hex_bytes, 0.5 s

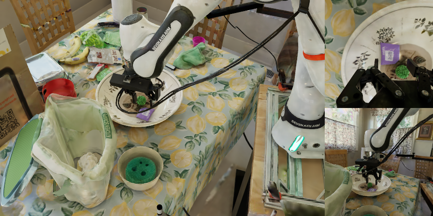R -60 903 893, 8 100 -4, -92 9 37, 66. Camera 977, 1 72 69, 100 -1 0

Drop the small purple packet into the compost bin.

7FD7F9817800800800415
